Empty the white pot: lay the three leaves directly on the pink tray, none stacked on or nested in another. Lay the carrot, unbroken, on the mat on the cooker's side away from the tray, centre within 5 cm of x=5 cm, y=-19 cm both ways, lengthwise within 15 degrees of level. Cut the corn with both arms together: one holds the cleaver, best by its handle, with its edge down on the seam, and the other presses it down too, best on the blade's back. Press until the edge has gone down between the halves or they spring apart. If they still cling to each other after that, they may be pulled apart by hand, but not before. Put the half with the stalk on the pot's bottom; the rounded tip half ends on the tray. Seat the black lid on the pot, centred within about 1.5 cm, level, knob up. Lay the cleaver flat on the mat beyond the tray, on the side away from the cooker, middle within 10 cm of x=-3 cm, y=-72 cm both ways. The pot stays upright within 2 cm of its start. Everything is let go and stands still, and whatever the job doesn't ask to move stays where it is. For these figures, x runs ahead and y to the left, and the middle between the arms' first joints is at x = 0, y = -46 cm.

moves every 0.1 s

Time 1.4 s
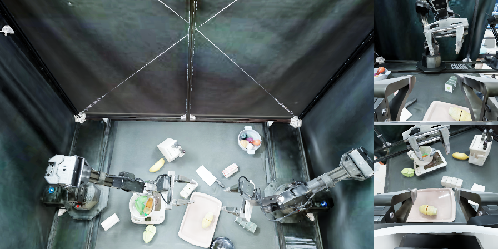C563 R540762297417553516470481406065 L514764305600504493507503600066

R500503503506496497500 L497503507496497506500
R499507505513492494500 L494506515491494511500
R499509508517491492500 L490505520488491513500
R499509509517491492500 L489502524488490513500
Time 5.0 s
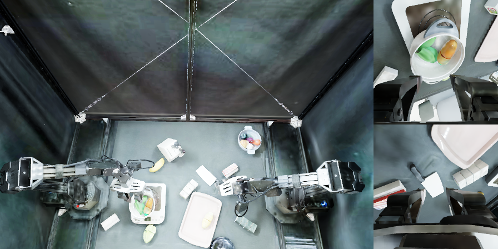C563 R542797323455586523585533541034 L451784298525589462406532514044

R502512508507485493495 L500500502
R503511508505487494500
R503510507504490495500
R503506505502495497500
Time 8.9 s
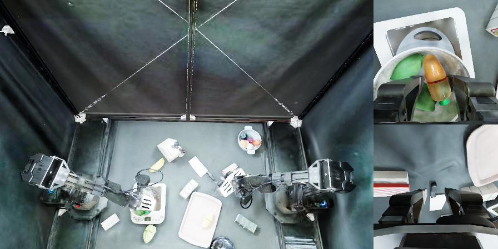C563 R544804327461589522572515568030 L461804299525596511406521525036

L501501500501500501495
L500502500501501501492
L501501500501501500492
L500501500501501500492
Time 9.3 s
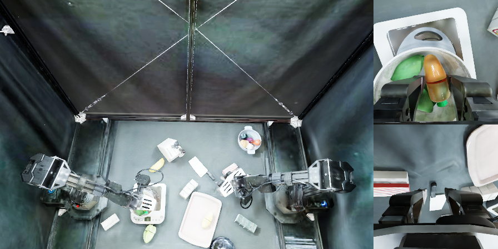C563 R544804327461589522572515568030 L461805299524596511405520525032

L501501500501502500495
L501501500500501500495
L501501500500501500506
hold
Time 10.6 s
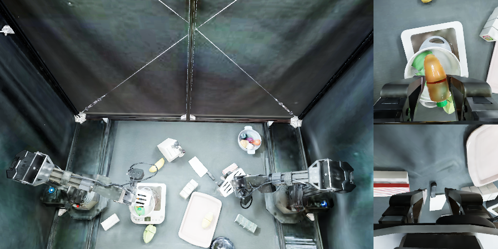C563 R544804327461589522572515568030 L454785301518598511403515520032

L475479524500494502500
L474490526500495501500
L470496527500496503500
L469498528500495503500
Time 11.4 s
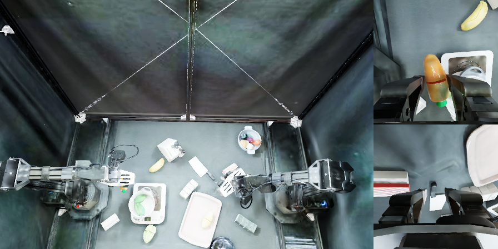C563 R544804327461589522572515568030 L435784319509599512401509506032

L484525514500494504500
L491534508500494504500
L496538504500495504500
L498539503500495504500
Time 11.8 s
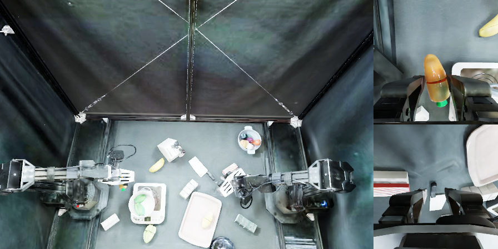C563 R544804327461589522572515568030 L432795322504599511400504498032

L497537502500496504500
L498533501500496503500
L499522501
L497518501
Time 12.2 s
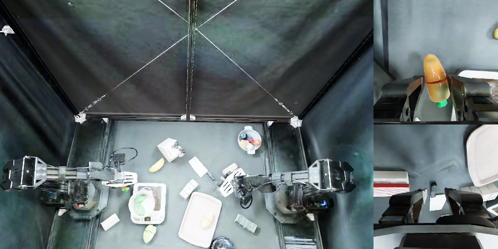C563 R544804327461589522572515568030 L432805322501599511400502494032

L498516502501499502500
L498516501
L498514501
L498511500
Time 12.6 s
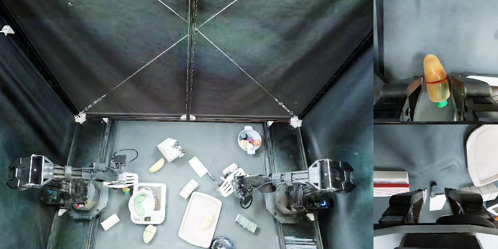C563 R544804327461589522572515568030 L432810322500599511400501492032

L498509500
L497509501
L498509501
L497510500
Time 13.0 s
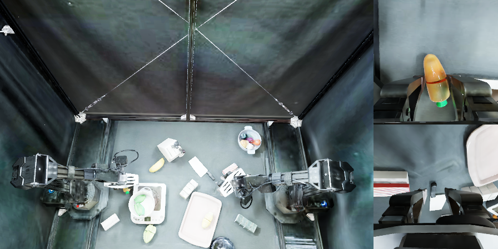C563 R544804327461589522572515568030 L432813322500599511400501492032

L498507500
L497504500500500501516
L497502500500500501516
L497502500500500501510
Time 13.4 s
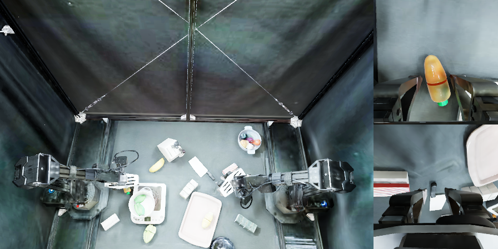C563 R544804327461589522572515568030 L432814322499599511400500492046

L497501500
L497501500
L498501500
L497501500
L497501500
L498501501
L498501500
L497501500
L498501500
L498501500
L498501500
L498501500
L497501500
L497501500
L497501500
L498501500
L497501500
L497501500
L498501500
L497501500
L498501500
L498501500
L498501500
L498501500
hold
L497501500
L498501500
L497501500
L497485500
L497470500
L503451498
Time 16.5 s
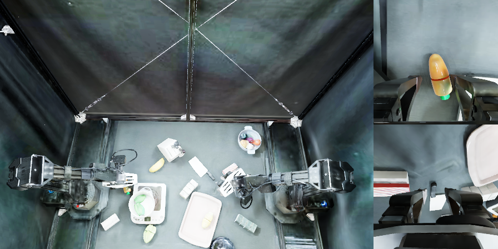C563 R544804327461589522572515568030 L430808322498599511400499491046

L507441494
L511437489500500500500
L514437484499500501500
L520453478497496503500
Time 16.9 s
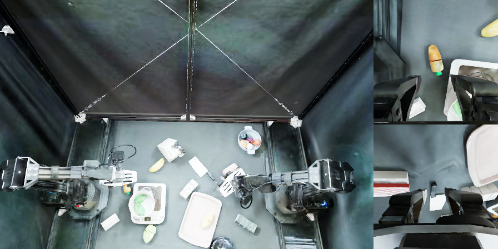C563 R544804327461589522572515568030 L434788318496599510401497489046

L525469473495493505500
L525481473495492506500
L526488472495491507500
L528494470494490508500
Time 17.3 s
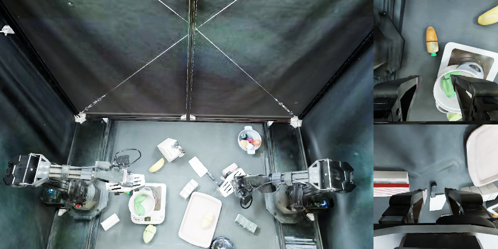C563 R544804327461589522572515568030 L442782309487599502403488478046

L525496473494491507500
L525501473494491507500
L526505471494490508500
L523505475495492506500
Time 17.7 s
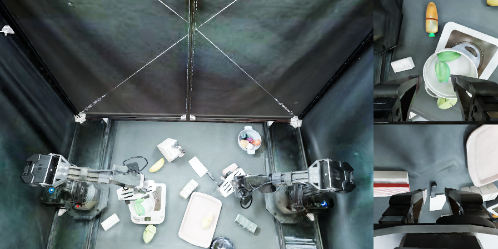C563 R544804327461589522572515568030 L450783300477597493409476467046

L513516485497496503500
L507524492
L504520495
L498519495
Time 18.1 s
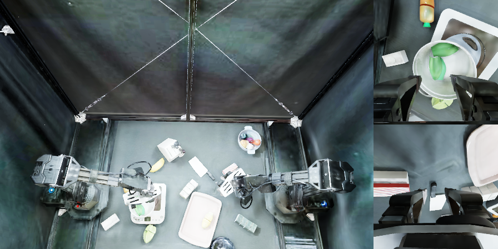C563 R544804327461589522572515568030 L453790297476597490410474465046

L495519495
L494519495
L495512496
L496510496
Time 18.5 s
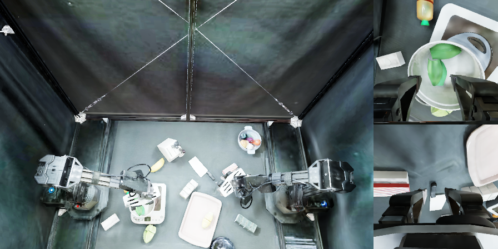C563 R544804327461589522572515568030 L452796296476597490410474465046

L496509497
L496509497
L496507496
L496508496
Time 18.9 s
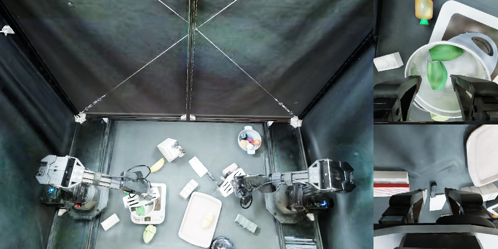C563 R544804327461589522572515568030 L451799296476597490410474464046

L496508496
L497506497
L497504498
L497502497
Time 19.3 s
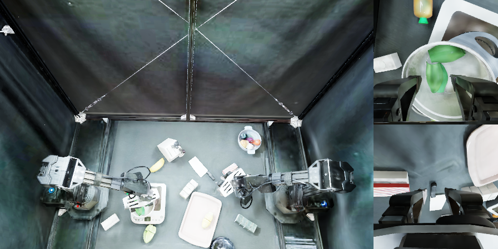C563 R544804327461589522572515568030 L451801295476597490410474464046

L497500498
L497500498
L497500498
L498499497
L498499498
L498499498
L498499498
L498499498
L498499499
L498499499
L498499499
L499499499
L498499499
L499499499
L499499499
L499499499
hold
L498499499
hold
hold
L498499499
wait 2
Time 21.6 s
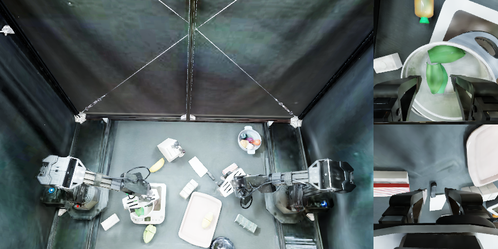C563 R544804327461589522572515568030 L450802295475596490410474465046

L500501500
L500504500
L500507500
L500509499
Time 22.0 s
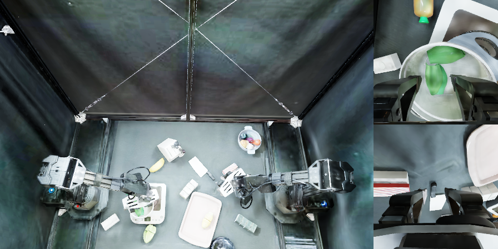C563 R544804327461589522572515568030 L450803295476597490410474465046

L500508500
L499507500
L498507500
L498507500
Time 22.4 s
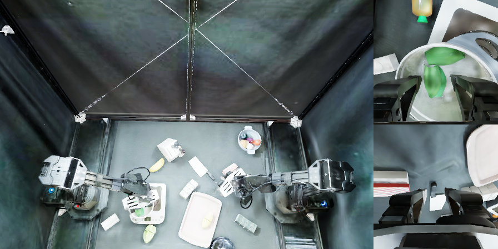C563 R544804327461589522572515568030 L450804295476597490410474465046

L500500500
L500500500
L500500500
L500499500
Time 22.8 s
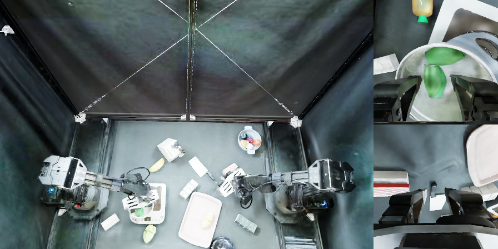C563 R544804327461589522572515568030 L450804295476597490410474465046

L501498500
hold
L503499500
L503499501
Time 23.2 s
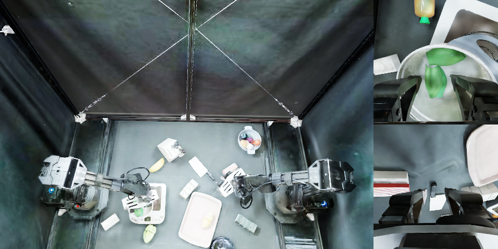C563 R544804327461589522572515568030 L449804295475596490410473465046

L503499500
L506499501501500494500
L508500502502500491500
L509500503503500489500
L507501503504500489500
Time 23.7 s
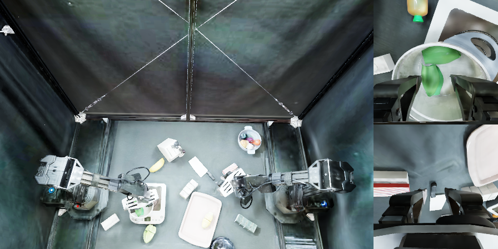C563 R544804327461589522572515568030 L452804295484598493408483464046

L506502503504500489500
L507502503504500488500
L507502504504500489500
L506501504504500489500
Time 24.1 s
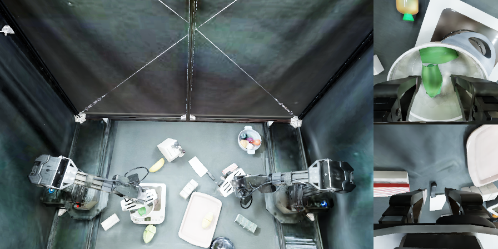C563 R544804327461589522572515568030 L454805296498600497407497463047

L505499503505500489500
L506498503505501489500
L504499502503501493495
L502499502501501496495
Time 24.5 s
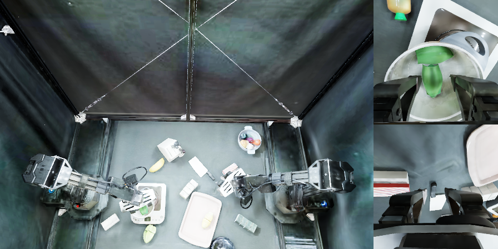C563 R544804327461589522572515568030 L456804297508600501407508463044

L501500501500500499494
L500500502501500500494
L500500501500501500494
L500500501500501500494
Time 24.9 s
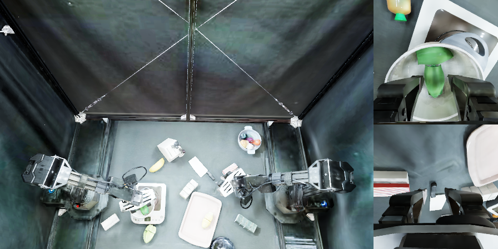C563 R544804327461589522572515568030 L456804297508600502407508463037

L500501501500500500494
L501500501500500499494
L501500501500500499494
L501500501500501499494
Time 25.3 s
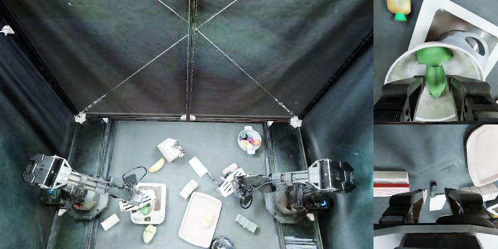C563 R544804327461589522572515568030 L456804297509600501407508463032

L500500501500501500495
L500500501500500500495
L500500501500500500507
hold
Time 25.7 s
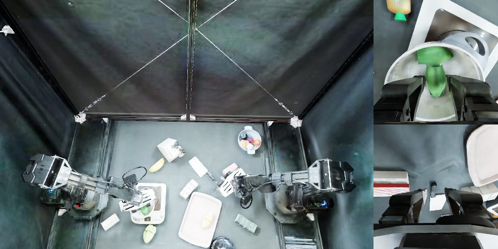C563 R544804327461589522572515568030 L456804297509600501407508463032

hold
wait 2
L501491500
L502482499
L503462500
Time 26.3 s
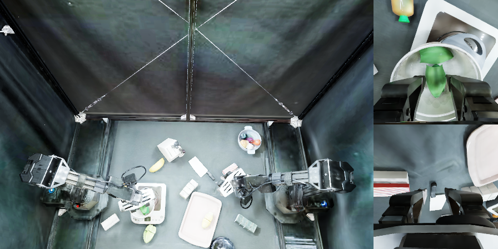C563 R544804327461589522572515568030 L455800297507600502407507463032

L504447500
L515443501500497499500
L525446503499493499500
L535466504499489500500
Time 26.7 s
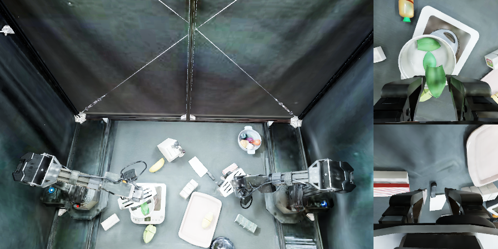C563 R544804327461589522572515568030 L460783297507600502409507459032

L541485504499486500500
L544497504499486501500
L532498503499490500500
L532501503499490500500
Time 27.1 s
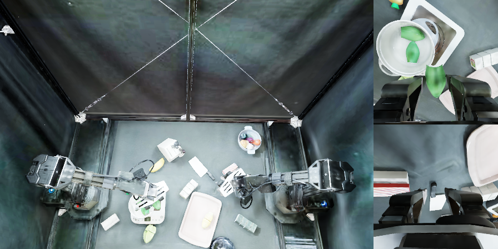C563 R544804327461589522572515568030 L472781298506600502416506446032

L538502503499488501500
L544502504499486501500
L531501503500491500500
L530504503499491500500
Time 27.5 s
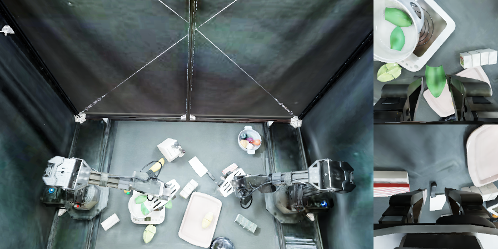C563 R544804327461589522572515568030 L484783298504600501424504436032

L535508504499490500500
L540511504499488500500
L529506504499491499500
L528508503499491499500
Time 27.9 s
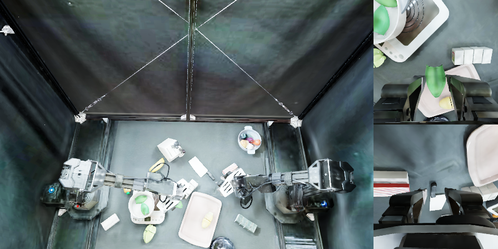C563 R544804327461589522572515568030 L494788299502600501432502427032

L533511504499490500500
L539514503499488500500
L528508504500492499500
L527509504500492499500
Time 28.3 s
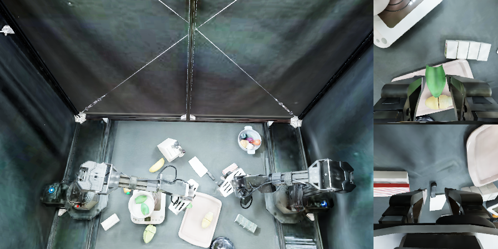C563 R544804327461589522572515568030 L504793299500600501440501420032

L533512504499490499500
L536515504499489500500
L527508505499492499500
L517511504500495499500
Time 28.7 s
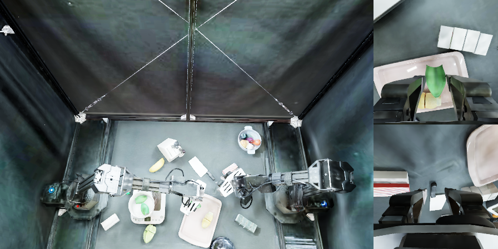C563 R544804327461589522572515568030 L513800300499600500448499414031

L512513503500496498500
L511515502500497498500
L510511502499497498500
L509508502499498498507
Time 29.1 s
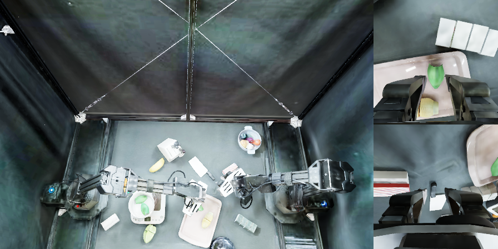C563 R544804327461589522572515568030 L515807300498600500450499413029

L508502502500498497500
L500500500500500500500
L500500500500500500507
hold
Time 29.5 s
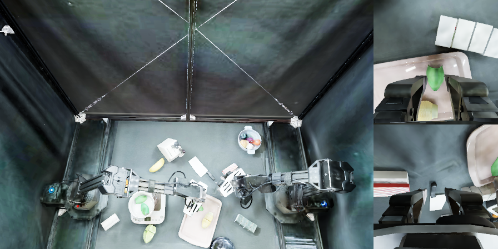C563 R544804327461589522572515568030 L515809300498600500451499413026

hold
L502496500500500499507
L502496500
L501497500
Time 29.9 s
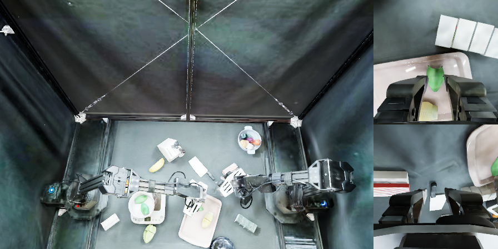C563 R544804327461589522572515568030 L515809300497600500451499413024

L501497500500500499507
L502496499
L501496500
L501497500500500499507
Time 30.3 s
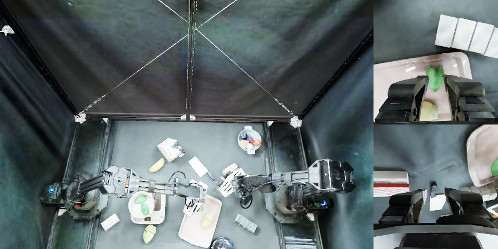C563 R544804327461589522572515568030 L515809300498600500451499413021

L501496500
L501496500
L501496499500500499507
L501496500
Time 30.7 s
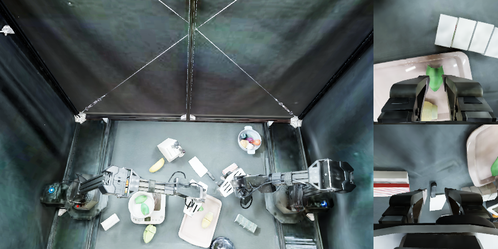C563 R544804327461589522572515568030 L516809300498600500451499413018

L501496500
L501496500500500499507
L500496500
L501496500
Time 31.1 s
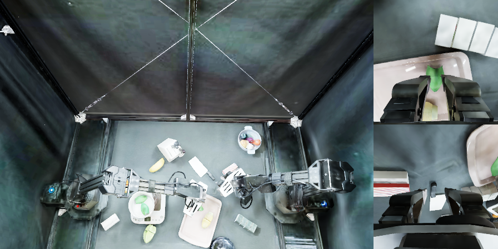C563 R544804327461589522572515568030 L515810300498600500451499413016

L501496500500500499507
L501495499
L501495500
L501496500500500499507
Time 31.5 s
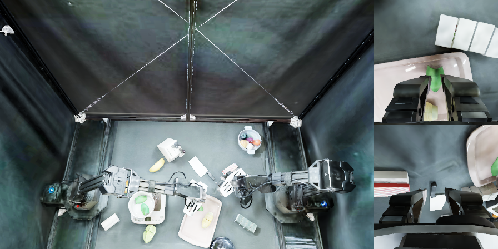C563 R544804327461589522572515568030 L515810300498600500451499413013

L501496500
L501495500
L501496500500500500507
L501496500
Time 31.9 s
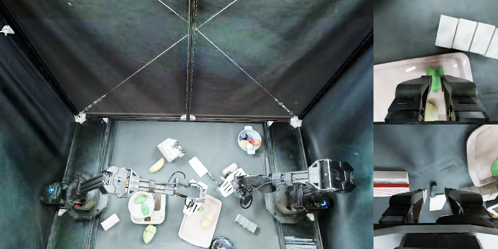C563 R544804327461589522572515568030 L515810300497600500451499413010

L502495500
L503495500500500499507
L502496500
L504495500
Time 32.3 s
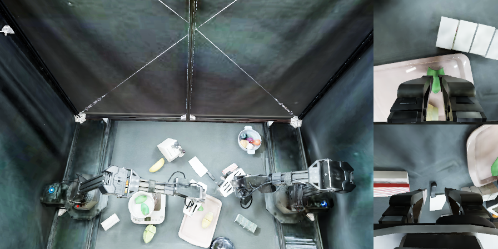C563 R544804327461589522572515568030 L515810300497600500451498413008

L503496500500500499507
L504494500
L504495500
L504495499500500498507
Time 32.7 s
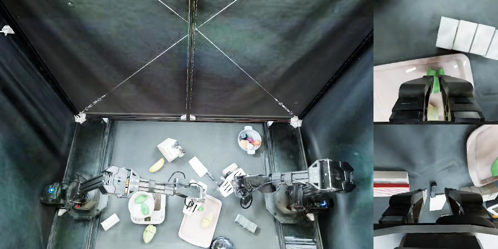C563 R544804327461589522572515568030 L515810300497600500451498413005

L503496500
L503496500
L503495500500500499507
L502496500
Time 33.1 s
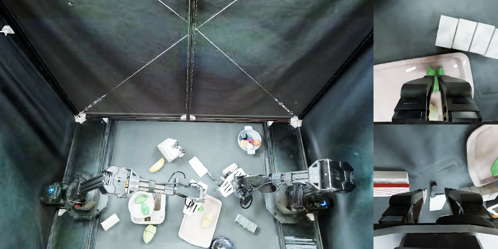C563 R544804327461589522572515568030 L515809300497600500451499413002

L502496499
L502496500500500499507
L502496500
L502498500
